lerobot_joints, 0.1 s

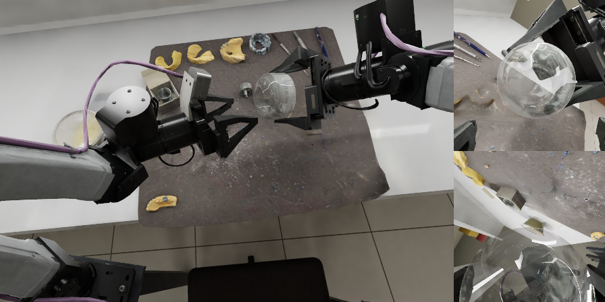R joints 23 106 70 -16 -48 103, 360 -23 145, 9 84 -53, -87 -20 -46, 83. L joints -28 95 25 60 29 -24, 316 49 151, 53 -83 -15, -70 -53 48, 90. Camera 58 4 556, 40 12 -91, 14 -99 -7
{"right_j1.pos": 23.0, "right_j2.pos": 106.5, "right_j3.pos": 70.2, "right_j4.pos": -15.8, "right_j5.pos": -47.6, "right_j6.pos": 103.4, "right_grip.pos": 93, "left_j1.pos": -28.2, "left_j2.pos": 94.6, "left_j3.pos": 25.1, "left_j4.pos": 59.7, "left_j5.pos": 29.2, "left_j6.pos": -24.2, "left_grip.pos": 100}

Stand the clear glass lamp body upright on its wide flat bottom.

{"right_j1.pos": 23.5, "right_j2.pos": 106.2, "right_j3.pos": 69.6, "right_j4.pos": -14.9, "right_j5.pos": -48.1, "right_j6.pos": 103.6, "right_grip.pos": 82, "left_j1.pos": -28.5, "left_j2.pos": 95.0, "left_j3.pos": 25.7, "left_j4.pos": 60.8, "left_j5.pos": 29.1, "left_j6.pos": -24.5, "left_grip.pos": 100}
